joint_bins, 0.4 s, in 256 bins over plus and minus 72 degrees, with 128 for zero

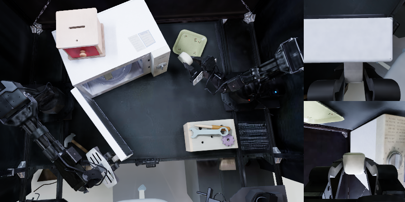R joints 7 -10 75 65 -63 -23, 140 -197 126, 73 63 -27, -66 75 -1, 30. L joints -52 14 -2 21 77 89, -285 139 167, 20 -29 -94, -83 -56 -1, 17. Camera -239 -10 1010, 21 -1 -98, -6 -100 0

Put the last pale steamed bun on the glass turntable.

163 124 110 176 119 99 77 128 128 128 128 128 128 0
